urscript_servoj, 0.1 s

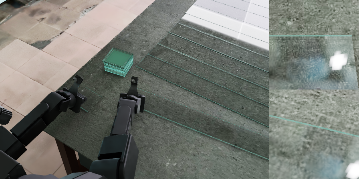R joints -42 -4 34 -40 -20 -3 27, 653 1 16, 73 29 -62, 36 -93 0, 8. L joints 13 -2 -7 86 3 4 -48, 523 173 32, 77 -4 -63, -6 -100 -1, 10. Camera -83 -476 1055, 56 36 -75, 55 -84 0
servoj([-0.7366, -0.0735, 0.5859, -0.6985, -0.3534, -0.0579, 0.4780]) # right
rq_move(234) # right
servoj([0.2224, -0.0393, -0.1204, 1.4997, 0.0470, 0.0639, -0.8344]) # left
rq_move(231) # left

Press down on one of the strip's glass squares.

servoj([-0.7428, -0.0513, 0.6481, -0.7323, -0.4101, -0.0840, 0.4799]) # right
rq_move(231) # right
servoj([0.2707, -0.0218, -0.1496, 1.4784, 0.0472, 0.0504, -0.8463]) # left
rq_move(232) # left
